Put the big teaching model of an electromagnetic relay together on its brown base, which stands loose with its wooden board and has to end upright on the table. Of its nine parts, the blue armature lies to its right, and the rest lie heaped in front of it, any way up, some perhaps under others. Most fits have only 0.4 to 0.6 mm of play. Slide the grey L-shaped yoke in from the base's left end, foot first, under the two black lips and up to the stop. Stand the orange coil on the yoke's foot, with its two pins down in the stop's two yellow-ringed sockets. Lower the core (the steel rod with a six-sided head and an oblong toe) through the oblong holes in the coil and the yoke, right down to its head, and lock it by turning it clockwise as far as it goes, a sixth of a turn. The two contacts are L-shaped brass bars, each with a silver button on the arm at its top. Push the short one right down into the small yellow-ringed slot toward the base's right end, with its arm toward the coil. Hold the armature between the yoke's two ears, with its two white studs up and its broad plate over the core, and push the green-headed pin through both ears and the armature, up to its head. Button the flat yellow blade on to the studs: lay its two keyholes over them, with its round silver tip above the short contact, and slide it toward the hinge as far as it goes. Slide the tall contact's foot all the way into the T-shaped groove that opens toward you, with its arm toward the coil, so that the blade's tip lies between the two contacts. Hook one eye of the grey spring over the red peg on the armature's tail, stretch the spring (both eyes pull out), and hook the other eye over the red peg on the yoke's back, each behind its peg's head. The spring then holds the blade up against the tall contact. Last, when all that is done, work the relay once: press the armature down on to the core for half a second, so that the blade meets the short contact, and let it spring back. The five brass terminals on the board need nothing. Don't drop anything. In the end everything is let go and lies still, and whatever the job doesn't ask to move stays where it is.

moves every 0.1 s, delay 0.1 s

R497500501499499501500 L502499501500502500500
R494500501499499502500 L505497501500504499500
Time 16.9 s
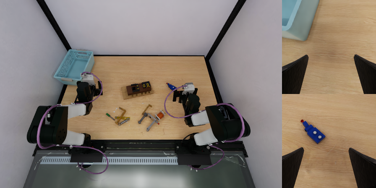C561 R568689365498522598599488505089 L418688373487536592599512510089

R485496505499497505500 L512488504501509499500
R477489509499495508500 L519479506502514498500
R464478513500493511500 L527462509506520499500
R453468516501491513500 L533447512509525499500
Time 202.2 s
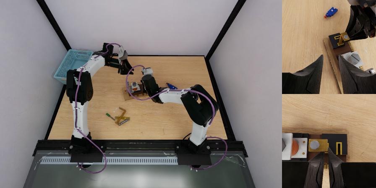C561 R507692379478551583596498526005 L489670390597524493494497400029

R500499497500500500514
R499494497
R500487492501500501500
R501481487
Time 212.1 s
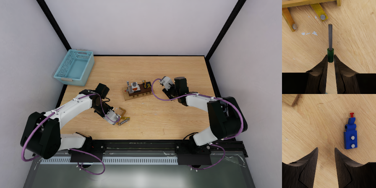C561 R550699368466569564566469568032 L445698328524597499440513421011

R530438537538465512506
R530432539540469516500
R529449532531477522506
R529469523521483526500
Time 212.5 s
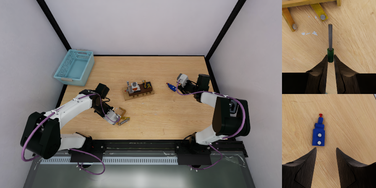C561 R567688378445546570556458572038 L445698328524597499440513421011

R514501505503490529506
R501522493489494532500
R483528489483496529505
R474529487481498525500
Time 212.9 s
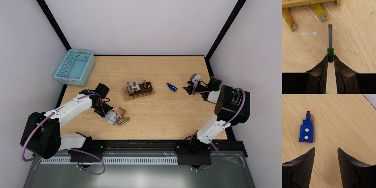C561 R576694380434530569564475573044 L445698328524597499440513421011

R472521492486498518500
R470514497491497512500
R473505501496495507500
R478500501499495504500
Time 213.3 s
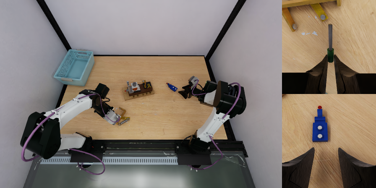C561 R572703377430530565567497574046 L445698328524597499440513421011

R487496501501497503500
R492496501501498502500
R493497500
R493498499
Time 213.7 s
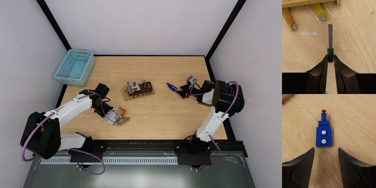C561 R568703378428529563566499575046 L445698328524597499440513421011

R493498499
R493498499
R493499499
R495499499
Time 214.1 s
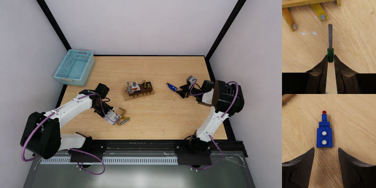C561 R567703378428528563566500576046 L445698328524597499440513421011

R497499499
hold
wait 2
R499499501
R498499504501500500500
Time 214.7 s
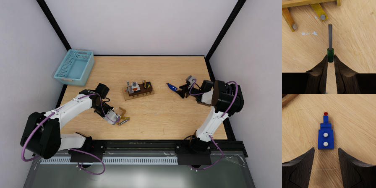C561 R566703378427528562565500576046 L445698328524597499440513421011

R494501508
R490503513502501501500
R487505516
R488505519502502500500
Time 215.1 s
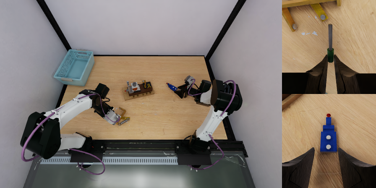C561 R563705378425527561563502577046 L445698328524597499440513421011

R492501519502502499500
R496499518502502498500
R500500515501503498500
R502500513501503498500
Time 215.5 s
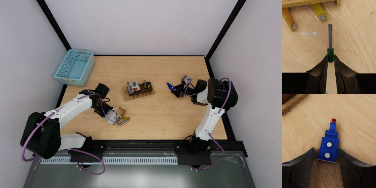C561 R559706380424526559562502579046 L445698328524597499440513421011

R504500511500504498500
R504500510500504498500
R505500510500504498500
R505500510500503498500
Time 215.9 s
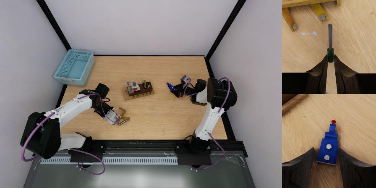C561 R558706381424526559562502579046 L445698328524597499440513421011

R505500510500503498500
R504500508500503498500
R503500505500502499474
R501501501499501500474
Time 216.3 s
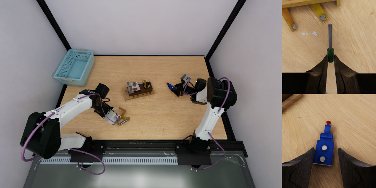C561 R559706383425526561563500577043 L445698328524597498440513421011

R501500500500500500481
R500500500500500500488
R501500500500500500487
R500500500500500500487
R500499500
R500497499
R500492498499500500490
R500487496497500501490
R500476496
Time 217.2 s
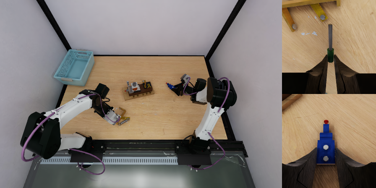C561 R559706383426527561564500577034 L445698328524597498440513421011

R499467496
R500463500502500500490
R501462505506499499490
R500472505506499499490
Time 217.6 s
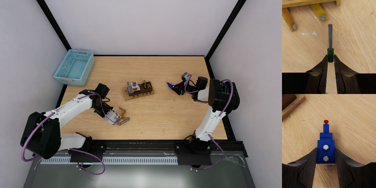C561 R559701382426529561564505576034 L445698328524597498440513421011

R500480504505499499490
R500484502505499500490
R499484502505499500490
R500483503506499499490
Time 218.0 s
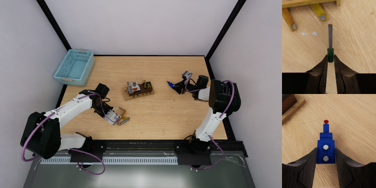C561 R559699382426530561565505576034 L445698328524597498440513421011

R500483503506499499490
R500484503506499499490
R499487502504499500490
R499494501
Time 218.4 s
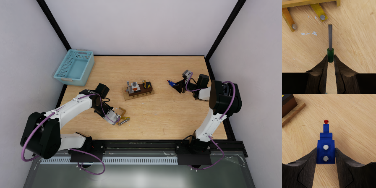C561 R560696383426528562565502576034 L445698328524597498440513421011

hold
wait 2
R496498502500498500490 L501499502500497499490
R494496505500497500490 L503499504501494498490
R482486515501492499490 L507496510501486496490
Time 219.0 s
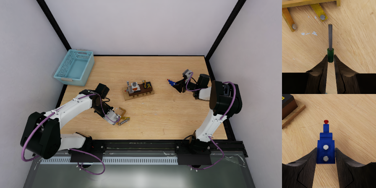C561 R559695384426527562564501577034 L445698328524597498440513421011

R470478524501487499490 L512494516502479493490
R453469525501480499490 L518490523503471490490
R443468521500476499490 L523487529503465487490
R435476506495473500490 L528483533503460485490
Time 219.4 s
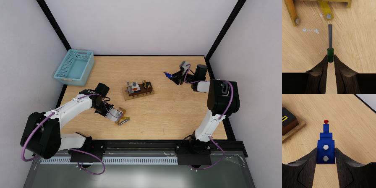C561 R550681394419523554554492584034 L446698329526596502457514411011

R431485494491472500490 L532479536502457483490
R431493480486471500490 L537477535501455481490
R431495471485471500490 L540476533499454480490
R434499464483472500490 L542476529497452479490
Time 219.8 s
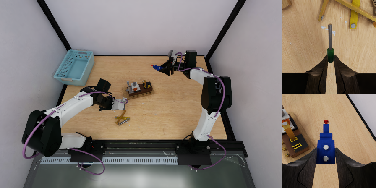C561 R528667397407522530528488595034 L451695335533593514497516401011

R437502458482473500490 L544475527495451477490
R442508456481474499490 L545474524494451476490
R447512455480476497490 L545474523492450476490
R453518456480479496490 L546474522491451476490
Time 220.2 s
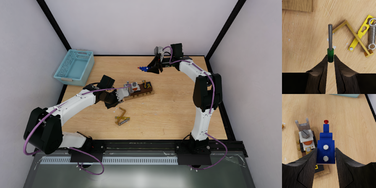C561 R507661388403523502501494600034 L461690338540589523542505409011

R457522457480481495490 L545474522490450476490
R463527462483484495490 L543474522489450477490
R467529469485486495490 L542474522489450477490
R476531477488490496490 L540475523488450477490
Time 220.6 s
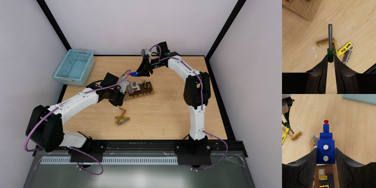C561 R492662379405526482482504598034 L471686339543586529576483438011

R483530484491493497490 L538477523488451477490
R492528488491496498490 L535479524487451478490
R497526491492498499490 L533480526487451479490
R500523493492498499490 L528481529489456481490
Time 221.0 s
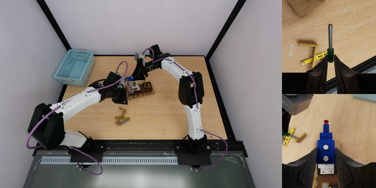C561 R486667375407527475476508597034 L478684340543585532590464476011

R500523492492498499490 L524482531492461483490
R500520492492498499490 L518485533497473487490
R500519492492498499490 L513486534501482491490
R500519492492498499490 L510487534505489494490
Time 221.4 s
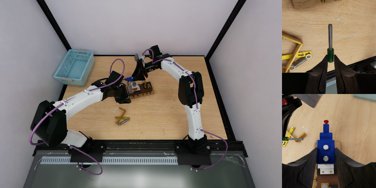C561 R486668375407527475476508597034 L483683342540585533586452518011

R500519492492498499490 L508487534507493496490
R500518492493499498490 L507487530508496497490
R501514493494499498490 L508487527509497497490
R501506494496499499490 L508487524509498497490
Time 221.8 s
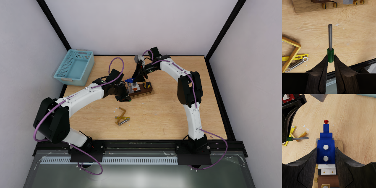C561 R485671375407526473476511596034 L483683346539585534584452524011

R500499497 L508487522509498497490
R500497499 L508487522509498497490
R500496501 L508487522509498497490
R500497501 L507488520508498498490
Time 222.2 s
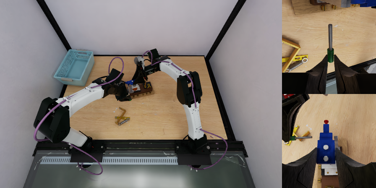C561 R486674373408526471475516596034 L484683347540585535584450524011

R500497502 L505491515506498498490
R500497502 L502496509503499499490
R500497502 L500500503
R500497502
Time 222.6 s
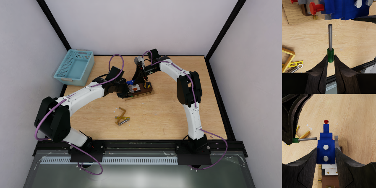C561 R486674373408526471475516595034 L485680351542581541582447522011

R500497502
R500497502
R500498501
hold
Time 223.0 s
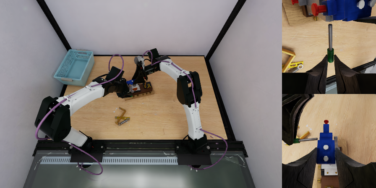C561 R485673373408526471475515596034 L485680352541581541582447522011

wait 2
R500501500 L501500498
R500502500 L501501498
R500504500 L502502497
R500506500 L502503496
R500507500500499500490 L502503496
R500509500 L501504497498500500490
R501510501 L501503497
R501509502 L501503497
R501507503 L500503497
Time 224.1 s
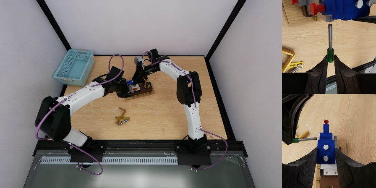C561 R485674373408526471474514596034 L485680352541581541582447522011

R502505504500501500490 L500502497
R502503504 L500502497
R502504504 L500502497
R502504505 L500503497
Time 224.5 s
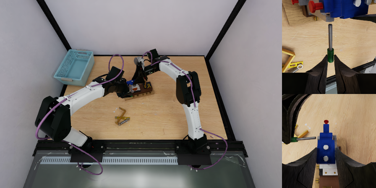C561 R485675374408526471474514595034 L485680352541581541582447523011

R502504506 L500503497
R500504504501500501490 L500502497
R499504502503500501490 L500502498
R500504501504500502490 L500502498
R500504500505500502490 L500502498
R501504500505500501490
R501500500504500501490
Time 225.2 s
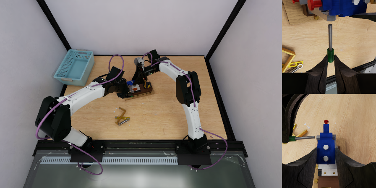C561 R485676374408525471473513596034 L485681352541582540582447523011

R501500500504501500490
R501500500504501500490
R501500500504501500490
R501499501503501499490
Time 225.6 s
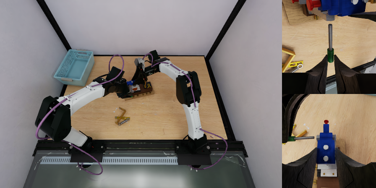C561 R485676374407524471473510596034 L485681351541582540582447523011

hold
hold
hold
R501500500 L500501500
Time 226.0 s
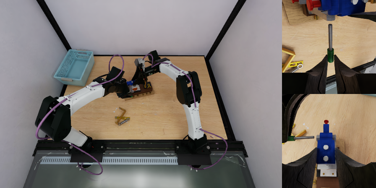C561 R485676374407524471473509596034 L485681351541582540582447523011

R500501500501500500490 L500501501
R500502500502500501490 L501500503
R500502500503500502490 L503500505501500500490
R500503500504500502490 L501501505
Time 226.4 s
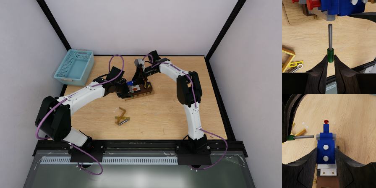C561 R485677374407526472473508596034 L485681351541582540582448523011

R500503500504500501490 L499501505501499501490
R500503500504500501490 L498500505501498502490
R500503500504500501490 L497500505501498503490
R500503500504500501490 L499499505501498502490
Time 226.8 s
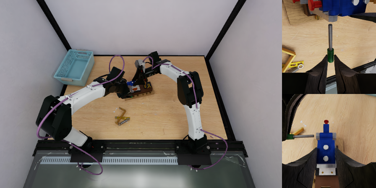C561 R486678374407526474474504596034 L485682351541582539582448524011

R499501500503500502490 L501498506502499501490
L503495506502500499490
L504494507503500498490
L503495507502499499490
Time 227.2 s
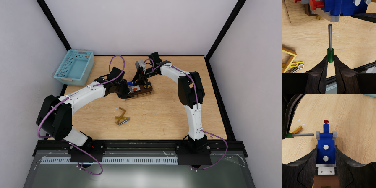C561 R486678373407526475474500597034 L485682351540583539583449524011

L500496507502499500490
L499497507502498501490
L497498507502498502490
L499497507
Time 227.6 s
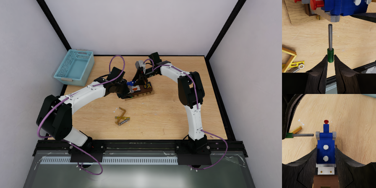C561 R486678374407526475474500597034 L485682351540583539583449524011

L501496508502499500490
L501496507
L502495507
L502494507
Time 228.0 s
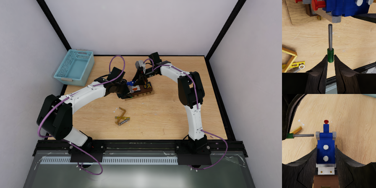C561 R486678374407526475474501597034 L485683351539583539583450524011

L502494507
L501494507
L502494507
L502494507
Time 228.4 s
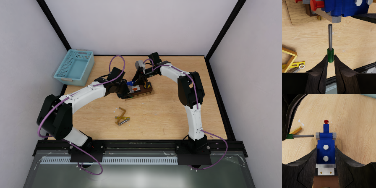C561 R485678373407526475474500597034 L485683351539583539583450524011

L502494507
L501495506
L500497504
L499499502
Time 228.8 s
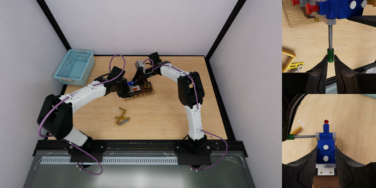C561 R485678373407526475474500597034 L486682353540583540583449524011

L499499502
hold
L500499500
L500499499
L501497500
L502496500501501498490
L501497500501500499490
L499499500501500500490
L497500499500499501490
L495501500500499502490
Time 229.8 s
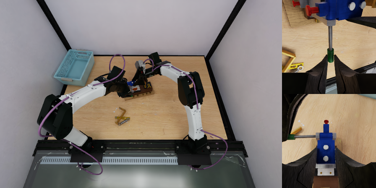C561 R485678373407526475474500597034 L485682353539583541583449524011

L497500500
L500499500500500500490
L502498500501500499490
L503498500501501498490
L501499500500500499490
L499500500500500500490
hold
L500500500
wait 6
L501499500
L502499500500500499490
L500499501
R500501500 L497500502500499500490
L496501503
L496501502499500501490
L497500503
L498500504499501500490
